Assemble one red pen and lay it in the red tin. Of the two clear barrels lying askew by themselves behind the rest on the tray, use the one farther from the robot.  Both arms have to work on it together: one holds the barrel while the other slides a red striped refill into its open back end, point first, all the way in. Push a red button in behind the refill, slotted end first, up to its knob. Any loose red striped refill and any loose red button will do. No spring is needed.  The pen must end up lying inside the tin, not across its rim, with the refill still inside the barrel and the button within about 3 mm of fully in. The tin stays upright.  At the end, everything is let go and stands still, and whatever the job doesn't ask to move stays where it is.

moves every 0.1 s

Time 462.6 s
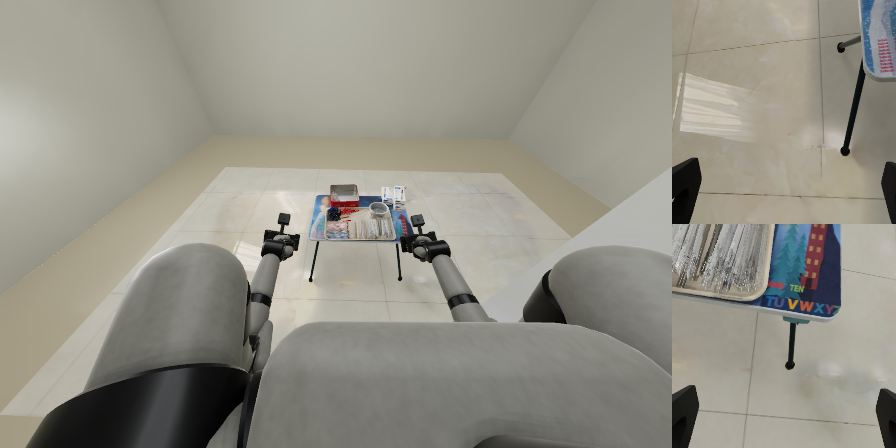C545 R586658383511567574598480504089e577604266 L445656383486564575598522500089e457603266

B505499500
L502500501 B510498501
L502500501 B515498501
B518497501
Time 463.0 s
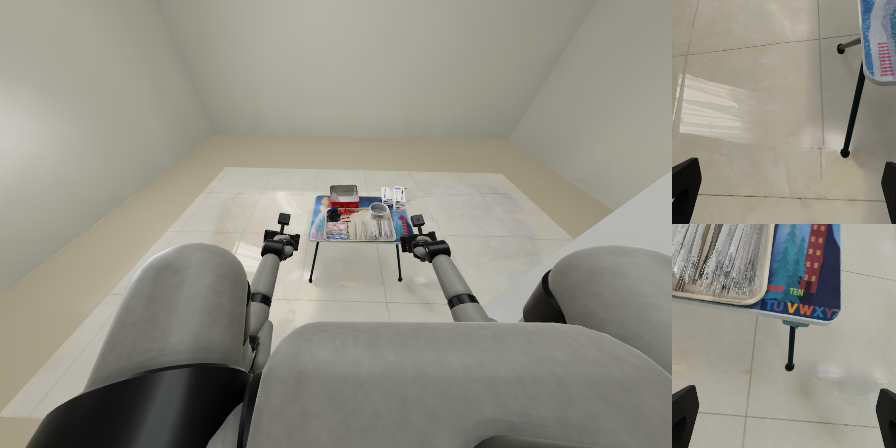C546 R585659380512567574598480503089e575605263 L445657382487564575598522499089e455605264

B519496501
B518496502
B518496502
B518496502
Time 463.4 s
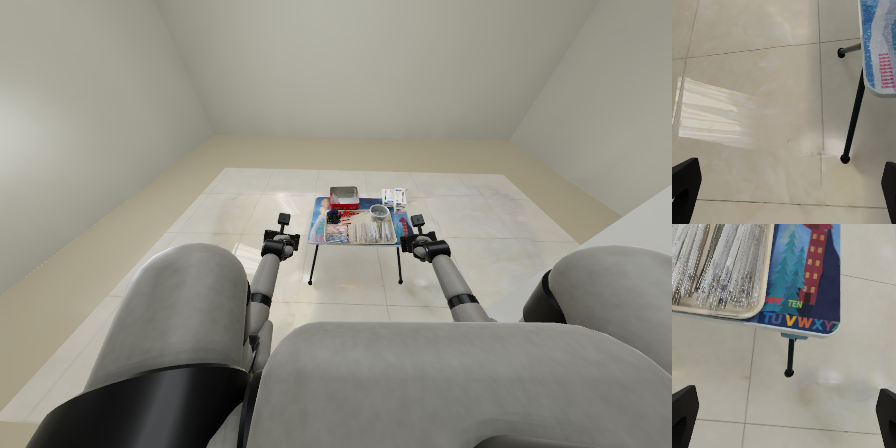C545 R585658381511567574598480503089e575604264 L444656382486564575598522499089e455604264

B519496502
B519496502
B519496502
B519496502
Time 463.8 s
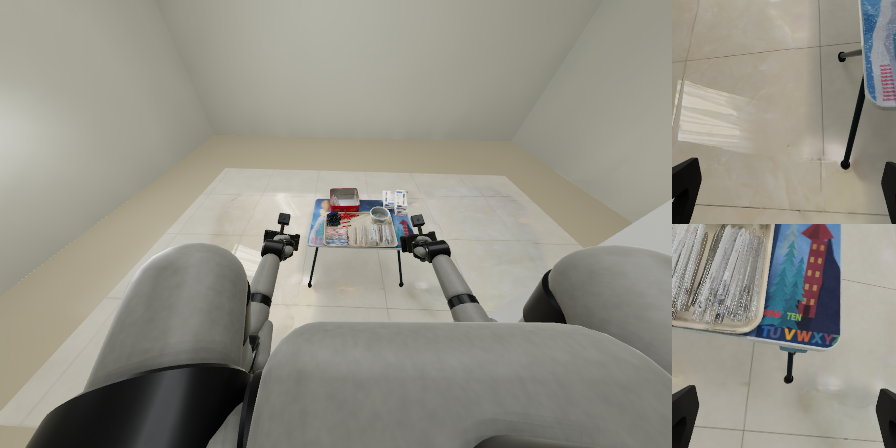C546 R584660383511567574598480504089e575606266 L444658384486564575598522500089e455606266

B519496502
B518496502
B518496502
B518496502
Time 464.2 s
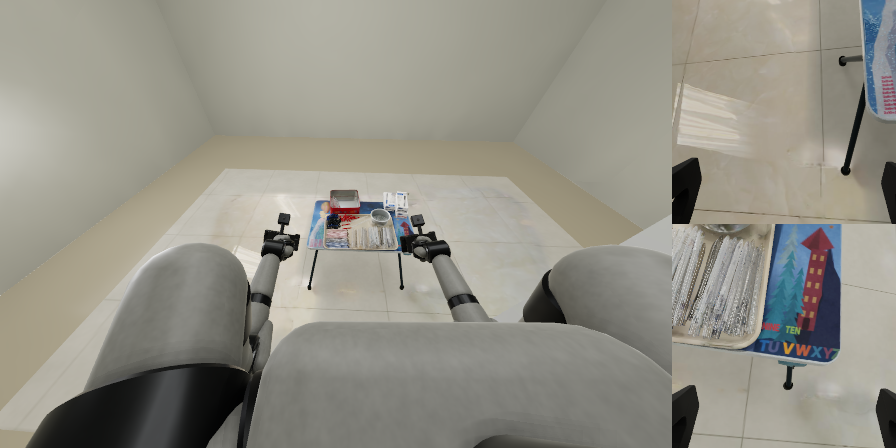C545 R583661383511567574598480503089e573607266 L443659384486564575598522499089e453606267

B519496502
B519496502
B519496501
B519496501
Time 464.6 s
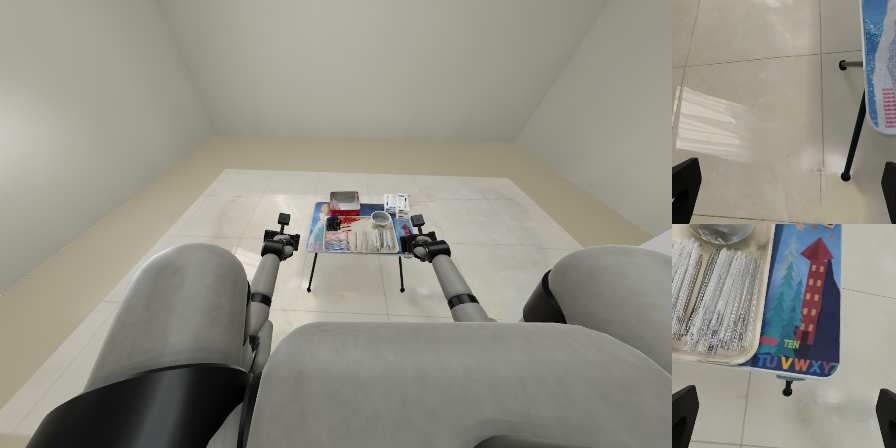C545 R586659382511567574598480504089e576605265 L445657383486564575598522499089e456605265

B518496502
B518496502
B518496502
B519496502
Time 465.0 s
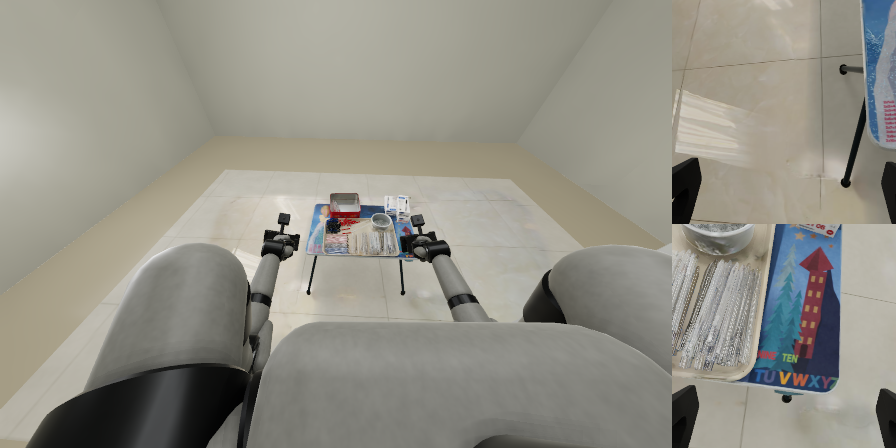C546 R586659381512567574598480503089e576605265 L445657383487564575598522499089e456604266

B519496502
B519496502
B519496502
B519496502
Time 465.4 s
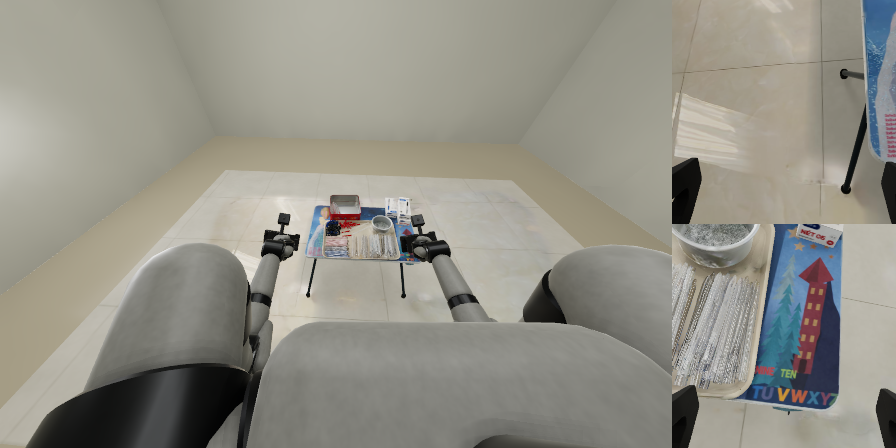C547 R586661380511567574598480503089e576607263 L445660382486564575598522499089e456607264

B518496502
B518496502
B518496501
B519496501
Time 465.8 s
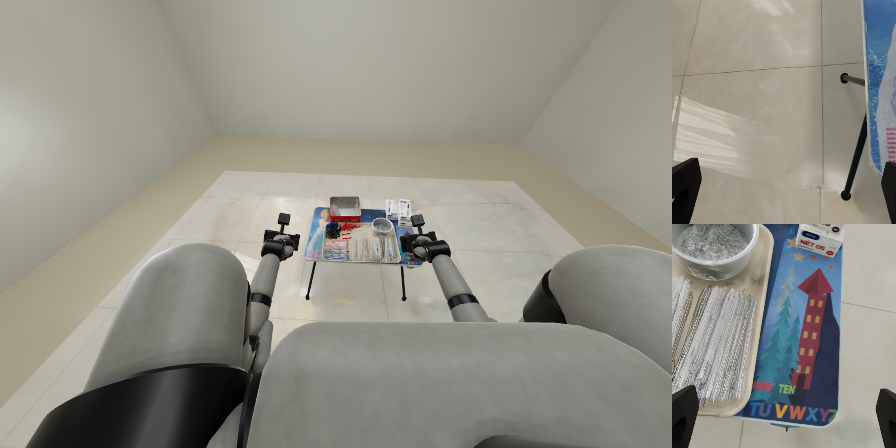C546 R584658382511567574598480503089e574603265 L444656384486564575598522499089e454603266

B519496502
B519496502
B519495502
B519495502
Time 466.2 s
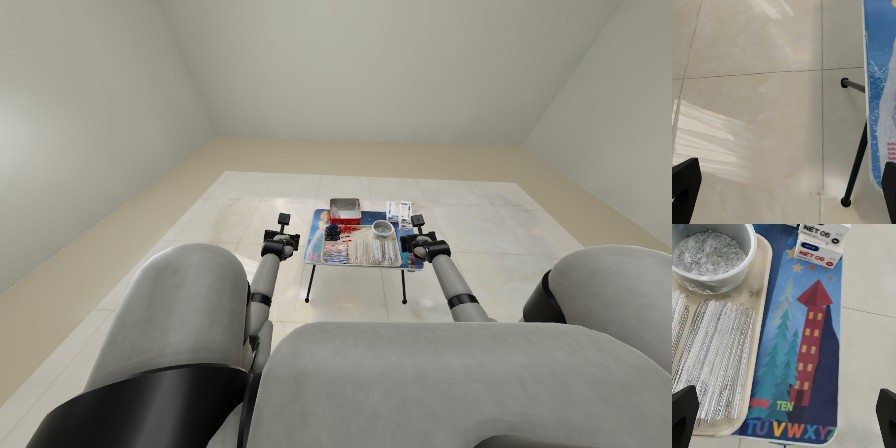C545 R582657383511567574598480503089e573603266 L442655384486564575598522499089e453602266

B518496502
B518496502
B518496502
B519496502
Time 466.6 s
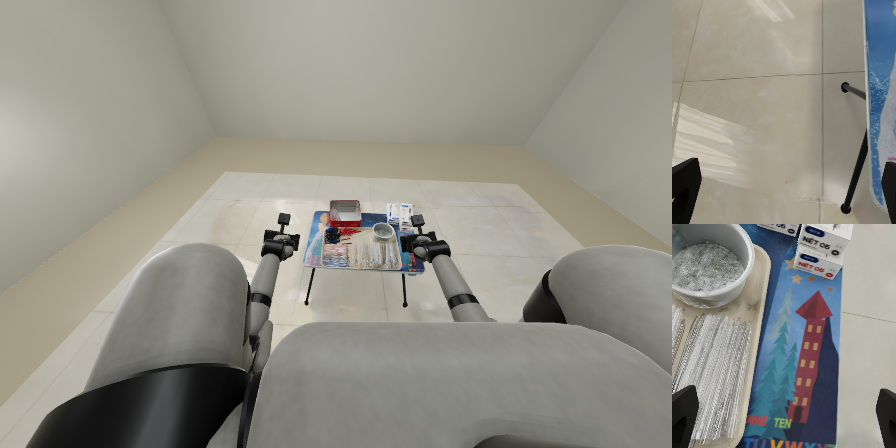C545 R586662381512567574598480502089e575608264 L445661383487564575598522498089e455608265

B519496502
B519496502
B519496501
B519496501
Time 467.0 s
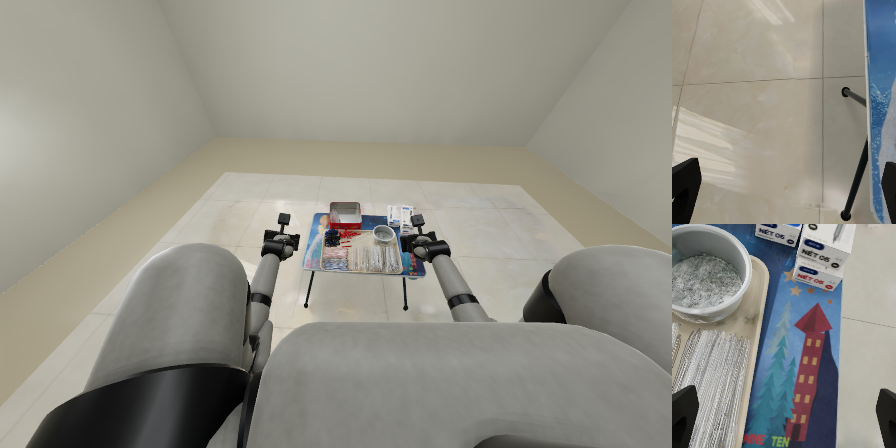C545 R584661377511567574598480503089e574607260 L444659379486564575598522499089e454606261

B518496502
B518496502
B518496502
B519496502
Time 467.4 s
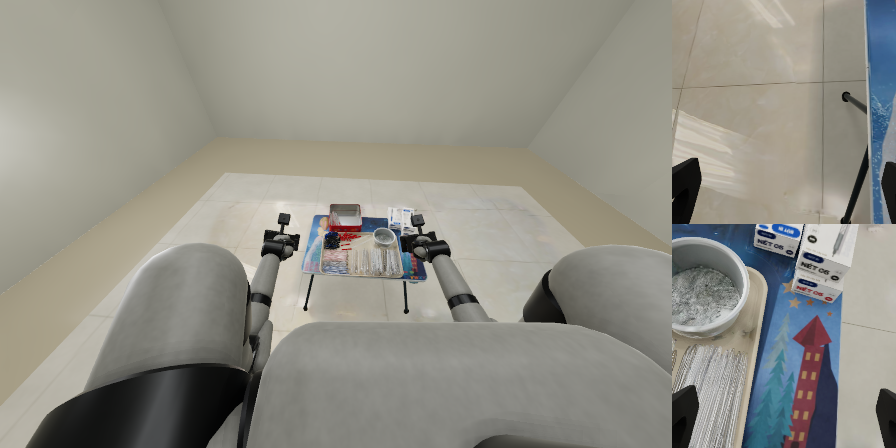C546 R583658382511567574598480504089e574604265 L442656383486564575598522500089e454604265

B519496502
B519496502
B519496502
B518496502
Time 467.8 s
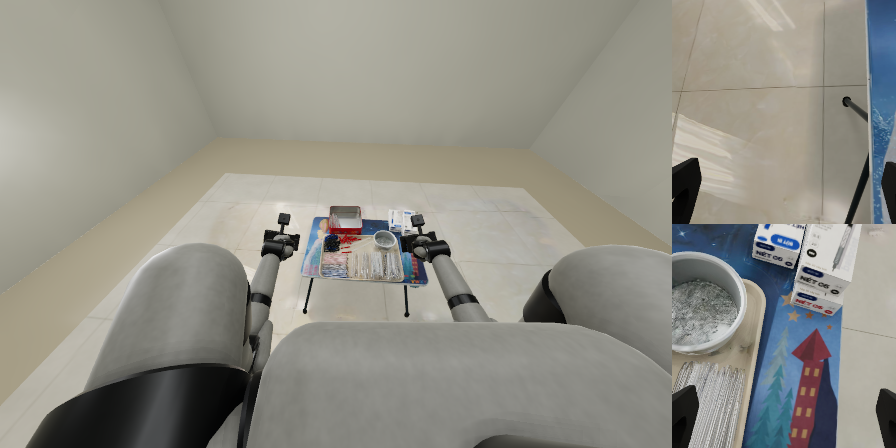C545 R581654382510567574598480505089e573599265 L440652381485564575598522501089e453599263

B518496502
B518496501
B519496501
B519496502
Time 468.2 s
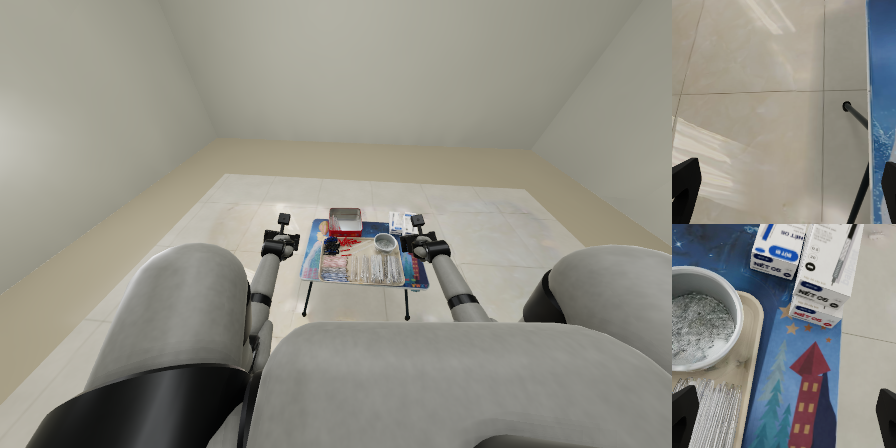C546 R584658381512567574598480503089e574604264 L444656383487564575598522499089e454604265

B519496502
B519495502
B518495502
B518496502
